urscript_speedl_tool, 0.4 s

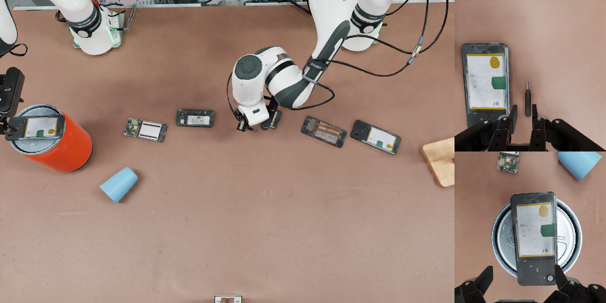R -621 789 390, -5 100 3, -1 2 -100, 89. L 51 1012 465, 4 100 1, -37 3 -93, 25. Camera 1047, -2 94 33, 100 2 0

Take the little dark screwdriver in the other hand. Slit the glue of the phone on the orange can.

speedl(in_tool([-0.010, -0.011, 0.057, 0.00, 0.00, 0.00]), a=5) # right
rq_move(0) # right
speedl(in_tool([0.000, 0.001, 0.000, 0.01, 0.01, 0.00]), a=5) # left
rq_move(184) # left
